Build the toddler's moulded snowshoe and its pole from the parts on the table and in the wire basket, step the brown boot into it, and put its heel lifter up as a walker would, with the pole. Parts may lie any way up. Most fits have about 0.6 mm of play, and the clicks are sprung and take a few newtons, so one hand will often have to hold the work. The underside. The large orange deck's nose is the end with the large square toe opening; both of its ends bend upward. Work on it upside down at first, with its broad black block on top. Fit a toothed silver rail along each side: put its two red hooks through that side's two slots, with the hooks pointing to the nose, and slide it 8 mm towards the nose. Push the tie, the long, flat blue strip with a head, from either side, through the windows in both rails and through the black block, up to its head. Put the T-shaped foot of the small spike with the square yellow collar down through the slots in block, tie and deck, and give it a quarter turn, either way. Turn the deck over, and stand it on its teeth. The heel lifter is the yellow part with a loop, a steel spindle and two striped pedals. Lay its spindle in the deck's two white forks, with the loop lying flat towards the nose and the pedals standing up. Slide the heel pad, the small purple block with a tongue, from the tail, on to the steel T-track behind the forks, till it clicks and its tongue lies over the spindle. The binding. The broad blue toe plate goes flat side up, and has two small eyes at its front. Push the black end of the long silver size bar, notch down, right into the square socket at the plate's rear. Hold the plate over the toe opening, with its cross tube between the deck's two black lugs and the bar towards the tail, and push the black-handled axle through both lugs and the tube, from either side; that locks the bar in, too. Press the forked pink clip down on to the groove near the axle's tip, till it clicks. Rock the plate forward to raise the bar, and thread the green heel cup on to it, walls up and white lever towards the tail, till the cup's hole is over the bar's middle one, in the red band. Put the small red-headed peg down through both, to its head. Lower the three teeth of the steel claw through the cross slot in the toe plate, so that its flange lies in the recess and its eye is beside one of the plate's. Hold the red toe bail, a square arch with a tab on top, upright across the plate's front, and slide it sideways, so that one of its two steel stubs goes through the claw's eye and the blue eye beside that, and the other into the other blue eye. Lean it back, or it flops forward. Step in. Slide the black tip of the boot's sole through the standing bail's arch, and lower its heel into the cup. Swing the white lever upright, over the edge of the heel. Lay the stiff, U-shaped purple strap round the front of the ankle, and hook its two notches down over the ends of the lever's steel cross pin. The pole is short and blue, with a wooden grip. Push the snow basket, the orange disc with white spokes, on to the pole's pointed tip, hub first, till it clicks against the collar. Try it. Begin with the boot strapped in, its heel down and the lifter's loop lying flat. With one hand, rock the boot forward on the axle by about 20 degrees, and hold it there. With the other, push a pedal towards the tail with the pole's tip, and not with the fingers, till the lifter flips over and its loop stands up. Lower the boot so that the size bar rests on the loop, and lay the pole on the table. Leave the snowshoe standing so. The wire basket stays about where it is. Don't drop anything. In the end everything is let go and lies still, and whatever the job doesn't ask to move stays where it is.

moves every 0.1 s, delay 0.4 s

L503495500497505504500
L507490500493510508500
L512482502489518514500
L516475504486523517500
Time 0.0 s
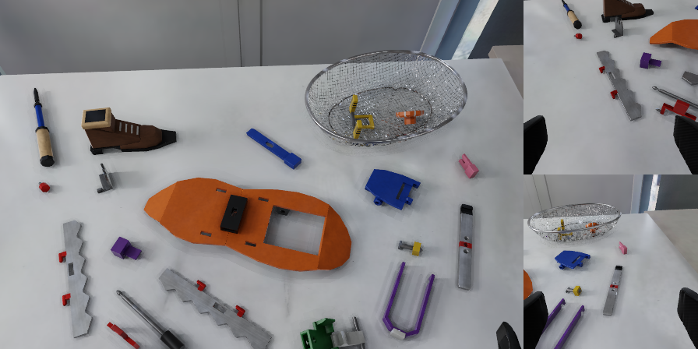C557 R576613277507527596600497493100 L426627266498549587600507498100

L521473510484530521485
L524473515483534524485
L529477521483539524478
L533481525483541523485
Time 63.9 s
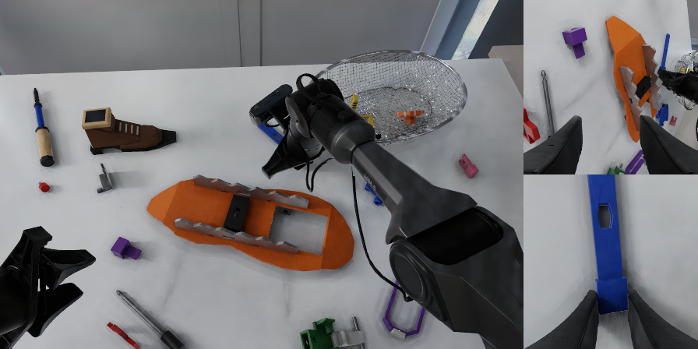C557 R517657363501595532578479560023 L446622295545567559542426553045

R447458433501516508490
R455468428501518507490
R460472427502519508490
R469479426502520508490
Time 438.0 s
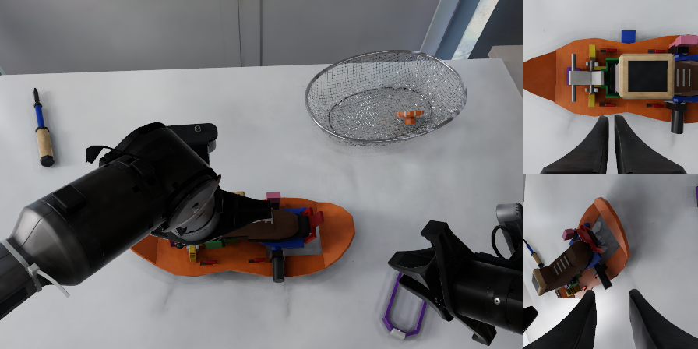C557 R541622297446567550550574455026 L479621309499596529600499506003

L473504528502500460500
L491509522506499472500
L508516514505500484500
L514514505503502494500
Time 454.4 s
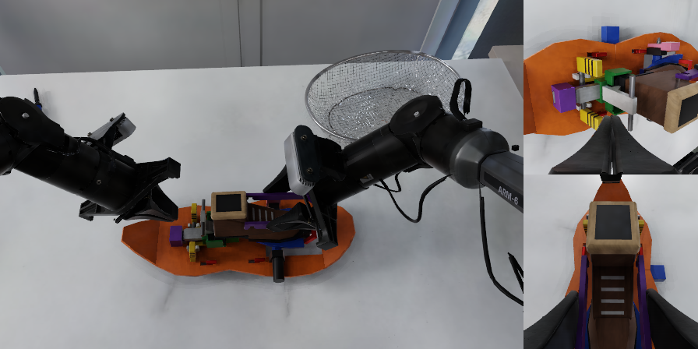C557 R501630320425566494491499600050 L470628318558581506581442504000

R487500502500501498490
R487500502500501497490
R489500503501501497490
R491501503500500497490
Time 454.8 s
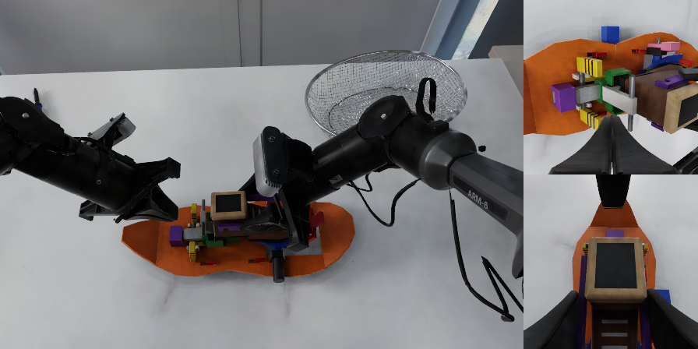C557 R493630320426567494491499600050 L470628318558581506581442504000

R492501503500500497490
R492501503500500497490
R492501502500500497490
R494501502500501497490
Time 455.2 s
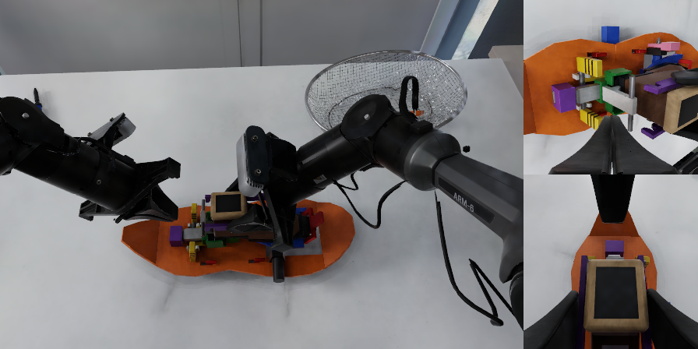C557 R488629319426568495491499600050 L470628318558581506581442504000

R497502503
R499502503
R500502503
R501501503
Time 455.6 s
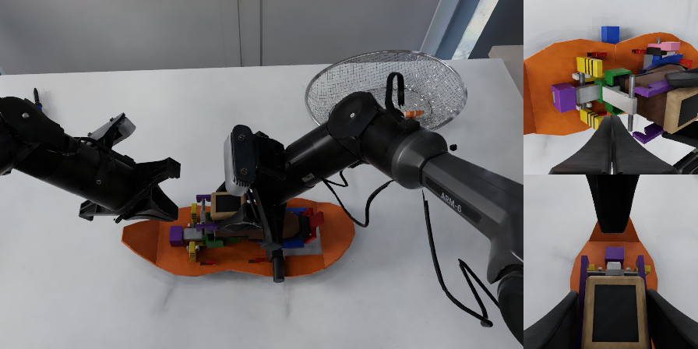C557 R485629319428569494491499600050 L470628318558581506581442504000

R501501503
R501502503
R501501503
R500501502
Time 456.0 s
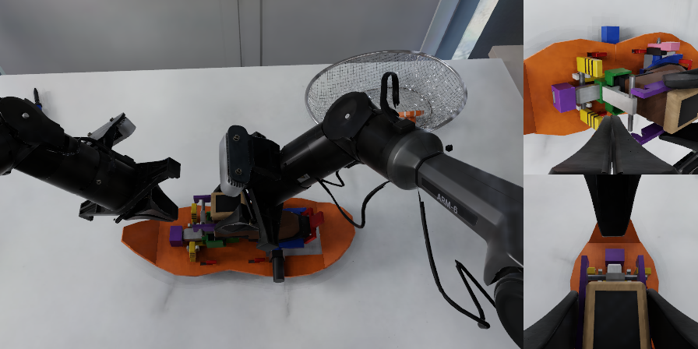C557 R485629319428570494491499600050 L470628318558581506581442504000

hold
hold
hold
hold
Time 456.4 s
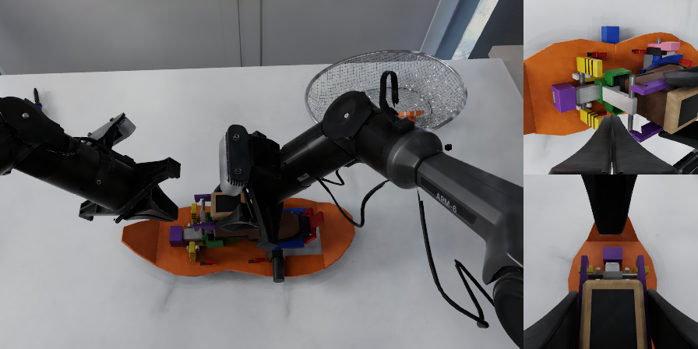C557 R485629320429570495492499600050 L470628318558581506581442504000

R500502500500500499490
R500504500500500497490
R500505500500500496490
R500506499500500496490
R500506499
R500506500
R500505500
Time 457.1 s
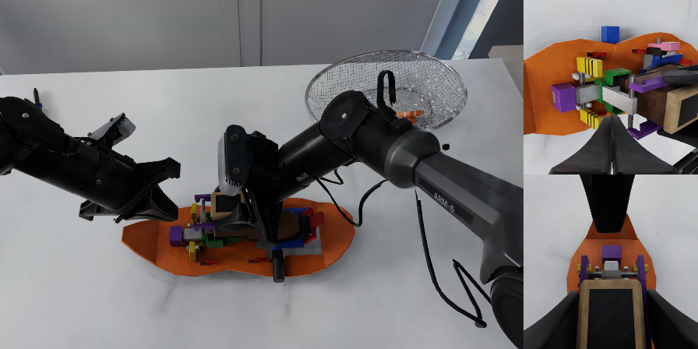C557 R485630320430572495492499600050 L470628318558581506581442504000

R500505500
R500504499
R500503499
R500502498
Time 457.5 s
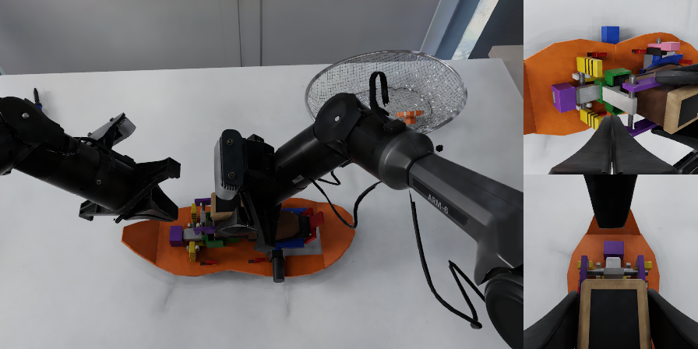C557 R485631320432573495491499600050 L470628318558581506581442504000

R500502498
R500502498
R500502498
R500502498
